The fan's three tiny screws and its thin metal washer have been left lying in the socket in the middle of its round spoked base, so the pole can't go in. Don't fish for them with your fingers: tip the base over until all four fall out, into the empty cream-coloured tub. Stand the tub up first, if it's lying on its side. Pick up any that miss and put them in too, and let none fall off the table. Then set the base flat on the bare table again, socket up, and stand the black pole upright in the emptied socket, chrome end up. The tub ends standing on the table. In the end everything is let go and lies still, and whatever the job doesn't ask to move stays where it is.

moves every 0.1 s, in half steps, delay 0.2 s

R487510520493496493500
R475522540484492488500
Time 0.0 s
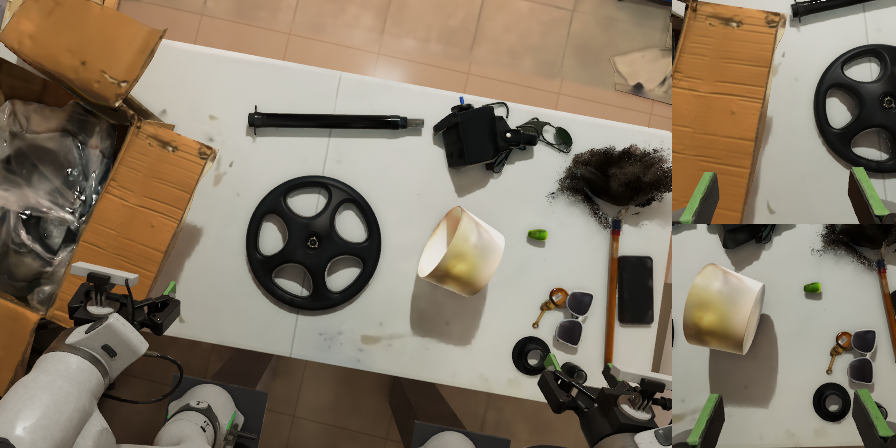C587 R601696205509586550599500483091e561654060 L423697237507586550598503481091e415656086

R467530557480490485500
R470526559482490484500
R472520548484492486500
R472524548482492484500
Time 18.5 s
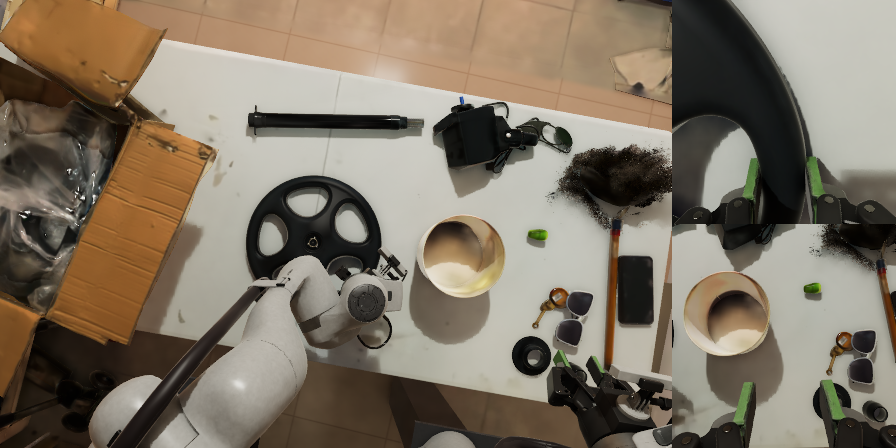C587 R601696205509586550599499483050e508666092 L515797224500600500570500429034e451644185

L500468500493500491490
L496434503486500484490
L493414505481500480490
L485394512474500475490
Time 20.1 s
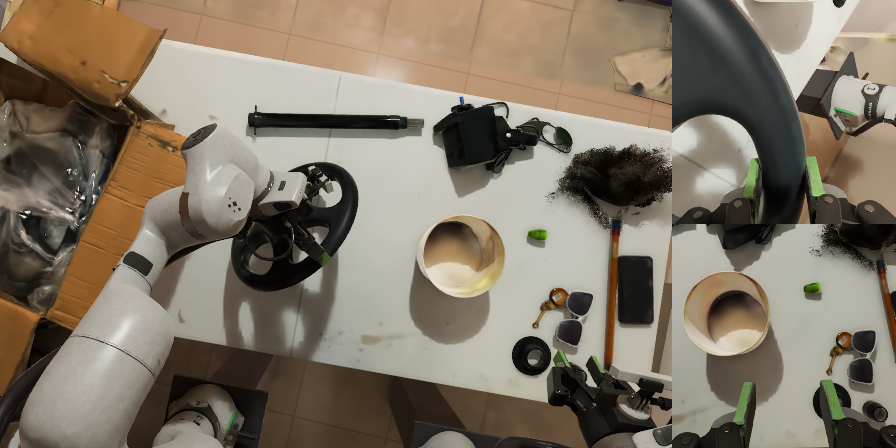C587 R601696205509586550599499483050e508666092 L491732248556560443543420458034e423637183

L496388527486502484490
L544378500493502493490
L569388487
L590414476
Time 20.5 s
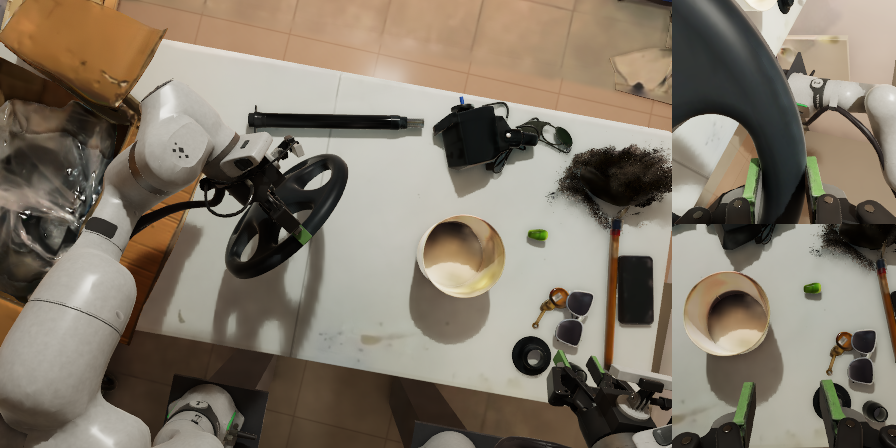C587 R601696205509586550599499483050e508666092 L489713254561547437533412467034e419641189

L593424471
L582444479
L568456483
L560460484
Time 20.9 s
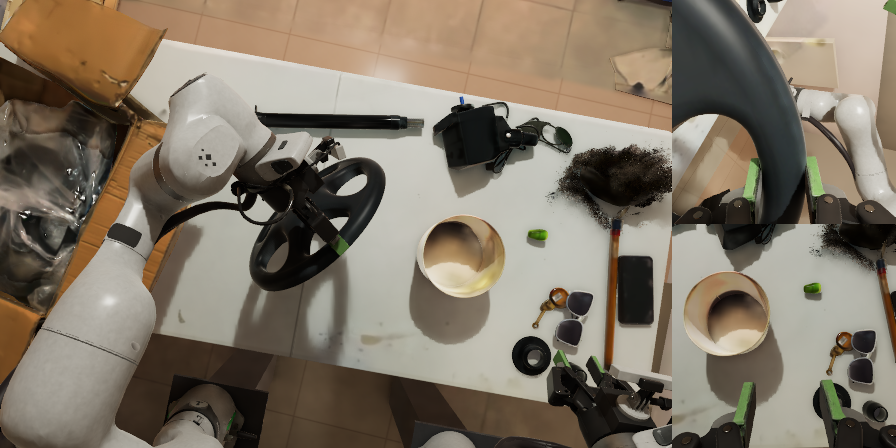C587 R601696205509586550599499483050e508666092 L509700248561547436533412467034e424638185

L541466488
L547468488
L553468487
L572464480
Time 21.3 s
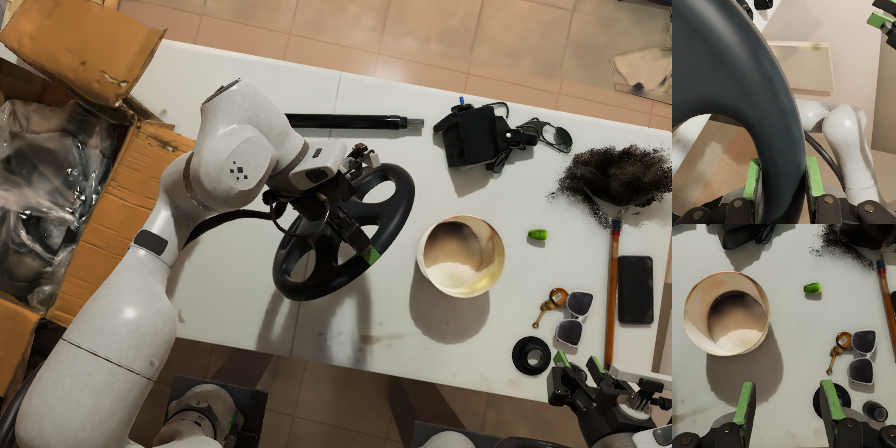C587 R601696205509586550599499483050e508666092 L517697246561547437534412467034e427638184

L553468487
L545474490
L551474489
L574468480
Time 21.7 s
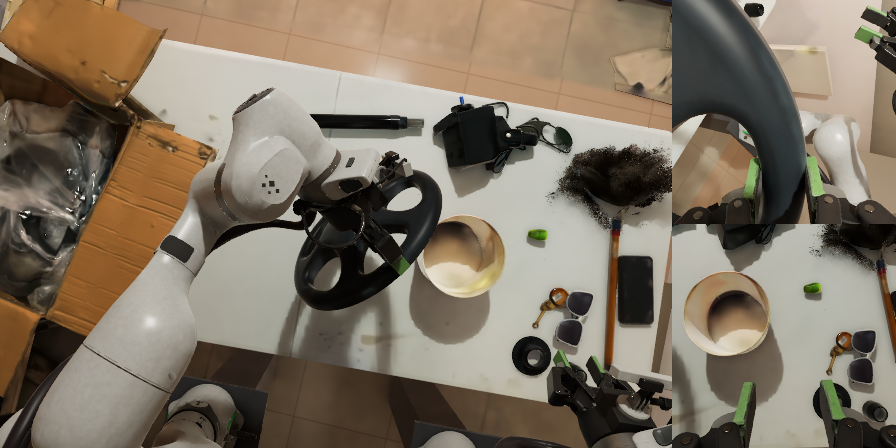C587 R601696205509586550599499483050e508666092 L528694242561547437534412467034e430638184

L557470486
L545474492
L551476491
L574472478
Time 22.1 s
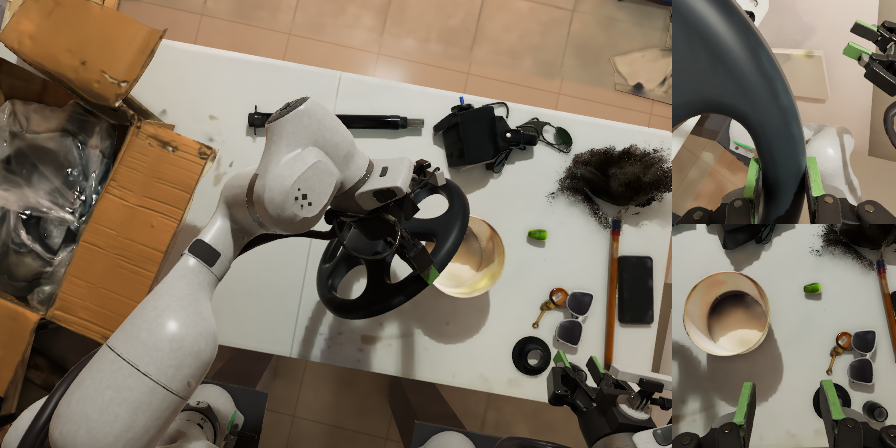C587 R601696205509586550599499483050e508666092 L539692239561547437534412467034e433638185

L554476485
L543476492
L551478491
L576476480499500496490
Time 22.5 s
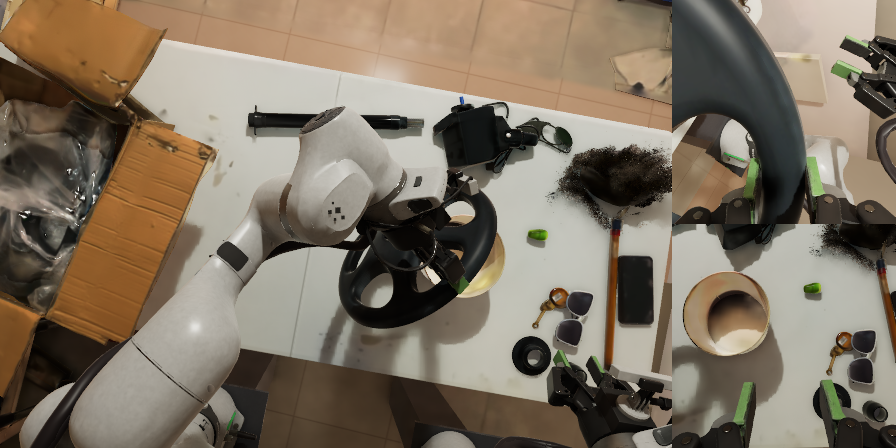C587 R601696205509586550599499483050e508666092 L551690235561547437534412467034e436640186

L556478484
L545478492495498493490
L549478491490498489490
L576476480490500487490
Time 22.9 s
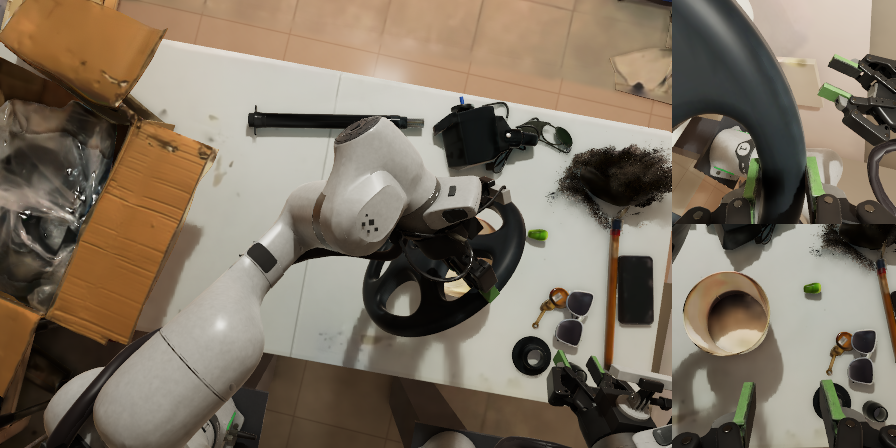C587 R601696205509586550599499483050e508666092 L562689232562546436533411468034e440643189

L556480484493500491490
L547476492493498491490
L551476491492498489490
L572478482490500487490
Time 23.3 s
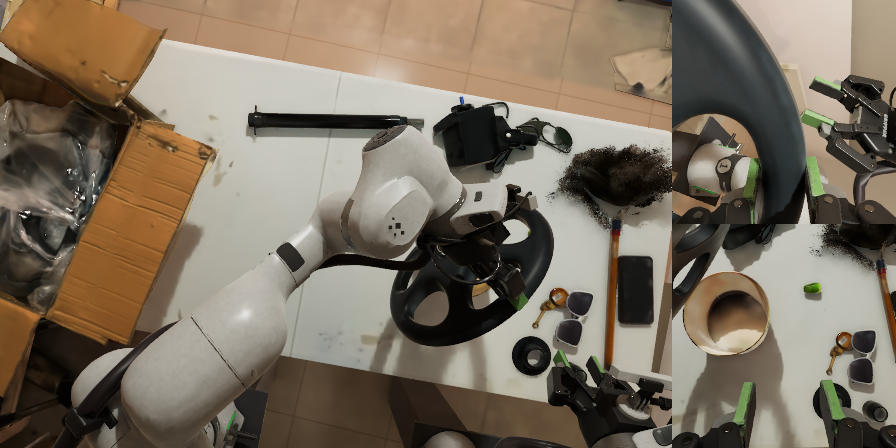C587 R601696205509586550599499483050e508666092 L574689229565538434527408473034e444647194

L557480486493500491490
L538478495493500493490
L528478498495498493490
L537480491495500493490
